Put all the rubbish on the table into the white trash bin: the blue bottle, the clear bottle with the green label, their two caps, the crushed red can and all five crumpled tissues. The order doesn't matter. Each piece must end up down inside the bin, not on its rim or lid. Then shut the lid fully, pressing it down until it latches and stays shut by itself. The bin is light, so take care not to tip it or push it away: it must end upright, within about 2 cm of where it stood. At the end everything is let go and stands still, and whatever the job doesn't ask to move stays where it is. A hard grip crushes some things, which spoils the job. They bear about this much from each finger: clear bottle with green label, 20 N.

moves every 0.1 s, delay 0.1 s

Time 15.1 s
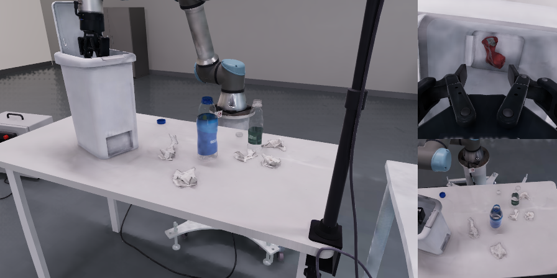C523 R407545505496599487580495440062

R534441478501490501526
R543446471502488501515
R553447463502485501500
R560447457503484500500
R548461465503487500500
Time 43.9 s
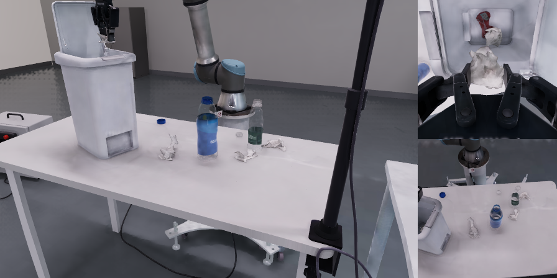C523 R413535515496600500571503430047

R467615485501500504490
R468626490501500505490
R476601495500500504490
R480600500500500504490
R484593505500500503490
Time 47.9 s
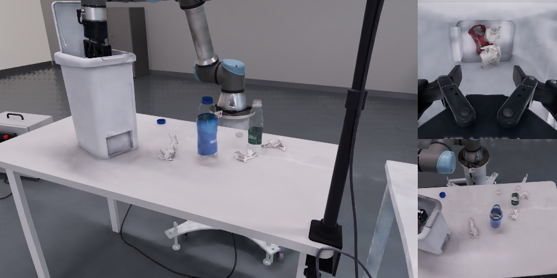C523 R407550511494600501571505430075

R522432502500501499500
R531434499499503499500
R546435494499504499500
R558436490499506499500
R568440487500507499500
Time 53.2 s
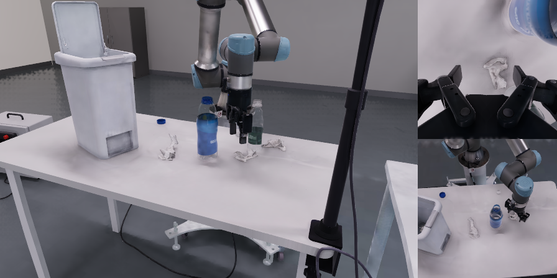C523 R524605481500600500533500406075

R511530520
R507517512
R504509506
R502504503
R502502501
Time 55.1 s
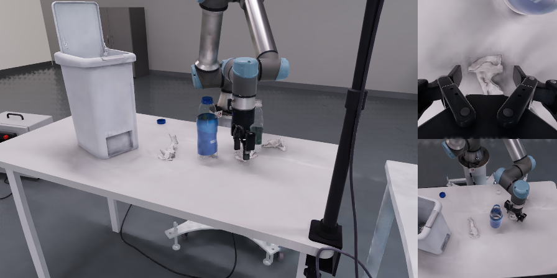C523 R527619486500600500531500405075

R499504500500500500460
R499502500
R499501500500500500461
R499501500500500500475
R500500500500500500483
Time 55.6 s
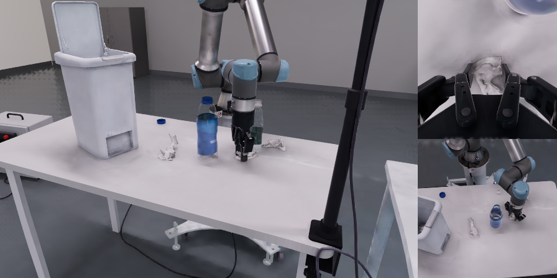C523 R527620486500600500531500405043

R500500500500500500483
R500493500500500500484
R499486499
R496472491
R492458482
R486442472499497500490
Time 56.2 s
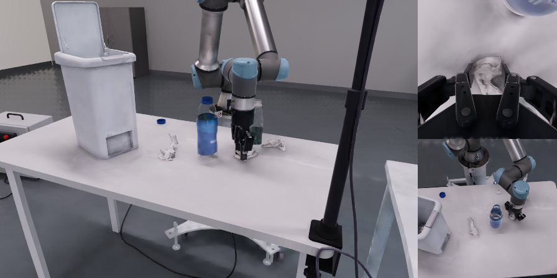C523 R526617485500600500531501405043

R481429465499495500490
R475420463499493500490
R479435471500494500490
R476432472500493500490
R470430477500493500490
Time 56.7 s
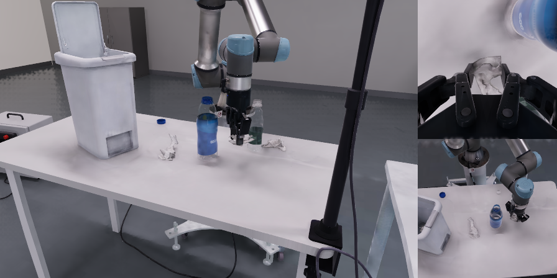C523 R521598476500600500536500407043

R464423478500492500490
R469438484499494500490
R462436491499493500490
R456435497499493500490
R446435509499492500490
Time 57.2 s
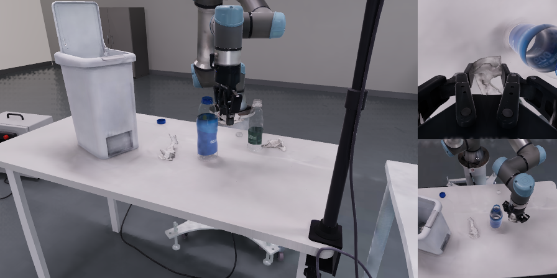C523 R511579470500600500543500410043

R438434518499492500490
R450450518500494500490
R447452524500493500490
R444453529500493500490
R437450534500492500490
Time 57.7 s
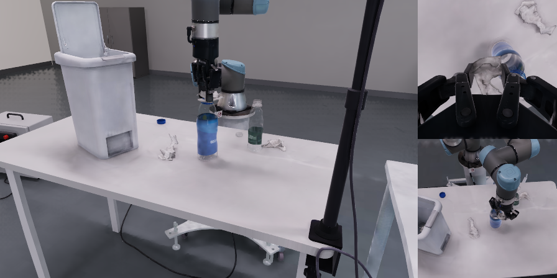C523 R494563475500600500550501413043

R449459528499494500490
R446458530499493500490
R443456531499493500490
R437452535499492500490
R449460528499494500490
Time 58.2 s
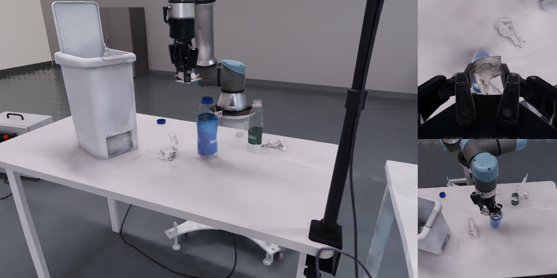C523 R477550484500600500556500417043

R446458530500494500490
R443456532500493500490
R437451535500492500490
R449460528499494500490
R446458530499494500490
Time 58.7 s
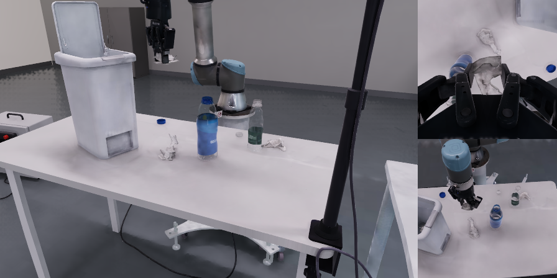C523 R459538493500600500562500422043

R444457532499493500490
R437453535500492500490
R432450538500492500490
R446460530500493500490
R445459531500493500490
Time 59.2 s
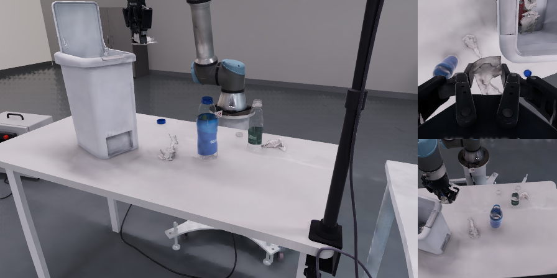C523 R441525503500600500568500426042

R443458532500493500490
R437454535500492500490
R439455534500493500490
R444459532500493500490
R460470523500495500490
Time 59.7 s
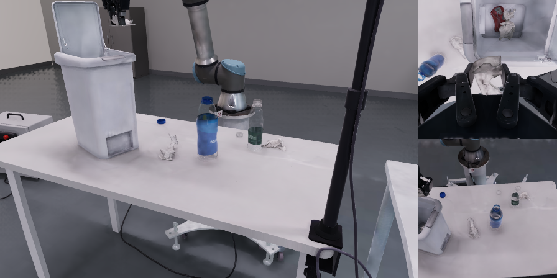C523 R424512512500600500573500432042

R475481515500497500490
R487489509
R494494504
R497497502
R499498501
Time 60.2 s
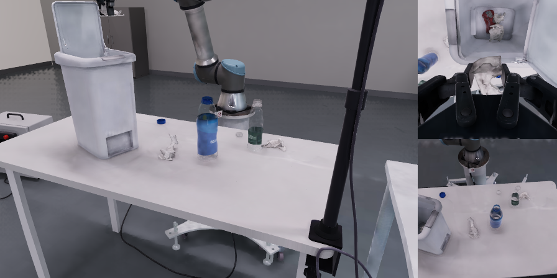C523 R417508516500600500575500433042

hold
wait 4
R498505498
R492520493500500501490
R483542485
R474568479500500503490
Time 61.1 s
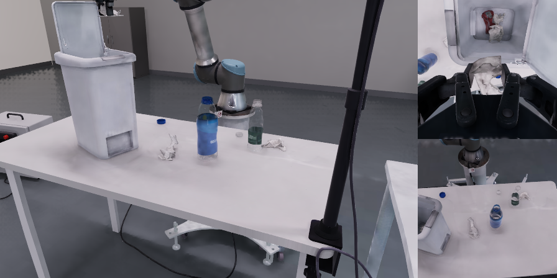C523 R416510515500600500575500434042

R467595476500500503490
R464619477500500504490
R472598483500500503490
R473610489500500504490
R477619496500500504490
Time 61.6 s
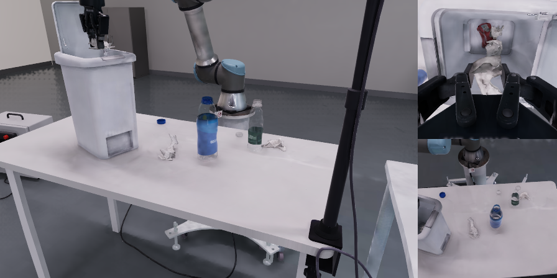C523 R407538508496600500575502433042

R480630504500500504490
R486604506500500503490
R490603513500500503490
R494595517500500503490
R497587519
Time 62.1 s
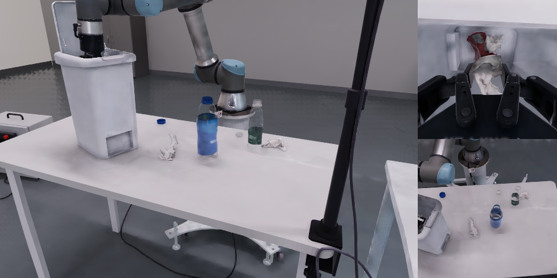C523 R402571509493600499574505433042

R499570518
R500548513
R500529509
R500515505
R500508503
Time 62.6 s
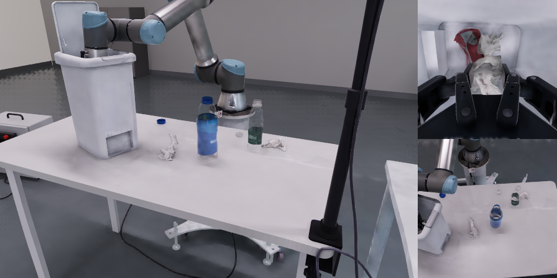C523 R402587513491600499574506433042

R500504502
R500502501
hold
hold
hold
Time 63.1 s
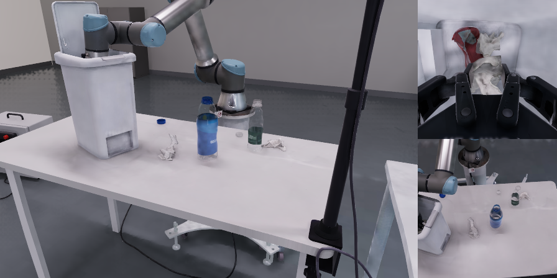C523 R402589514491600499574506433042

hold
R500498499500500501528
R500498499500500501528
R500497499500500501528
R500497499500500501528
R500487496500500500522
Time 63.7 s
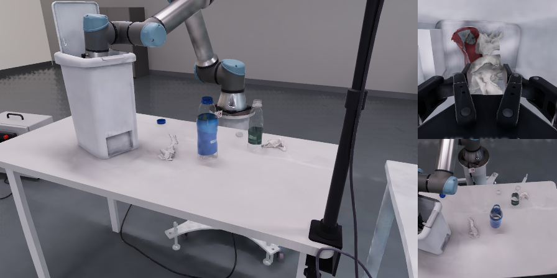C523 R402589514491600500574507434062

R500478493500500499508
R500457488
R501440484500500498500
R503425484
R505416485499500497500
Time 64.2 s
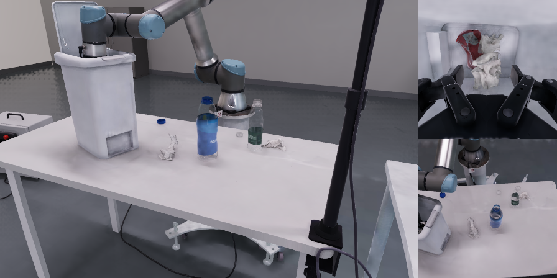C523 R401578511492600500574506434070

R508411488499500497500
R508430492
R510429494
R511427496
R512420496
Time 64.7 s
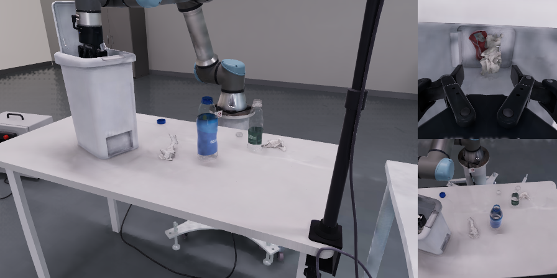C523 R403555508494600500575504434070

R519418489500496499500
R527418483500493499500
R538425472500489498500
R546434464500487498500
R553442457501486498500
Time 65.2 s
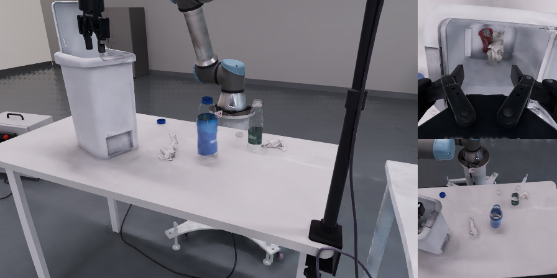C523 R411531503495600499579503438070

R557446453501485498500
R559449451501485499500
R560451450500485499500
R554457455500486499500
R548463461500488499500
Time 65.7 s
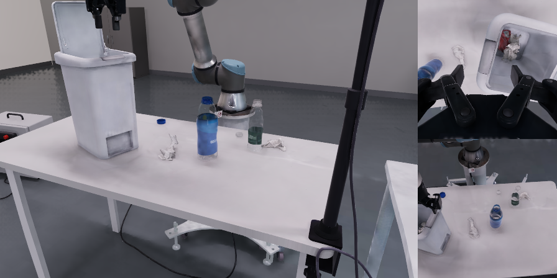C523 R428515488496600499587503451070

R534474472500491499500
R522484483500494499500
R512492490500497499500
R506497495
R503499497
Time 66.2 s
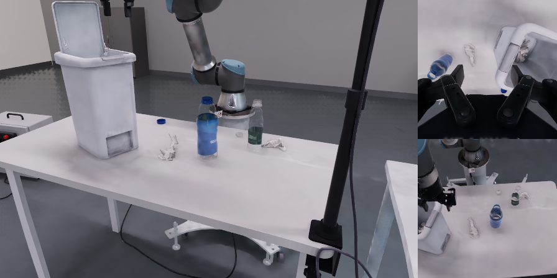C523 R436509482497600499590502457070

R502500499
hold
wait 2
R500503499
R500509496500499500500
R501517490500498500500
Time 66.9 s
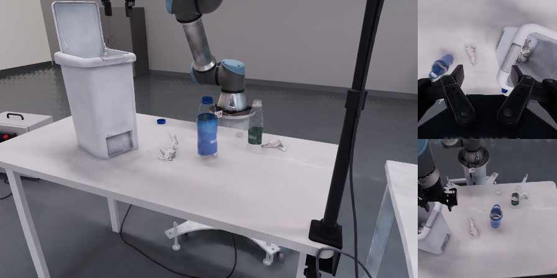C523 R436510481498600499591502458070

R503528485500497500500
R505540480500496500500
R508554477500494500500
R511567476500493500500
R514580477500492500500
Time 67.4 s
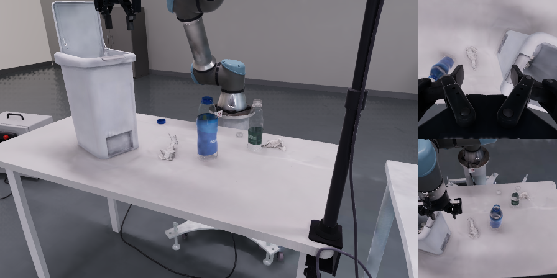C523 R438521475498600500592502462070

R518591481500492500500
R523600488500491499500
R527607496500491499500
R531612506500490499500
R534614516500490499500
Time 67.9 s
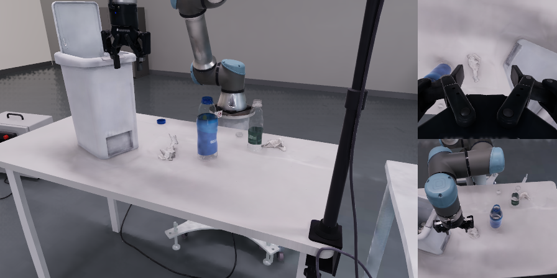C523 R444551471499600500595501470070

R536613526500490500500
R537610535500490500500
R537604543500491500500
R536596549500491500500
R534586551500492499500
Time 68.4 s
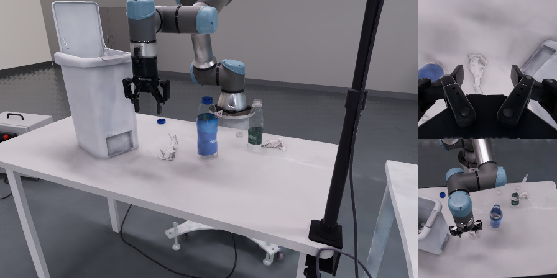C523 R455584480500600500598501480070

R531575551500493499500
R527562547500494499500
R522549541499495500500
R516534531499496500500
R510521520
